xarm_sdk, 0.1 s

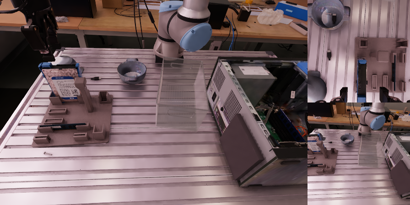R 317 -383 205, 0 0 -100, 100 7 0, 60. Camera 760 -126 466, -68 6 -73, 4 100 5
arm.set_servo_cartesian([317.3, -382.9, 205.3, 180.0, 0.3, 94.0])
arm.set_gripper_position(587)

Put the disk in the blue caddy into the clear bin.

arm.set_servo_cartesian([317.3, -382.2, 195.4, 179.9, 0.3, 94.0])
arm.set_gripper_position(586)
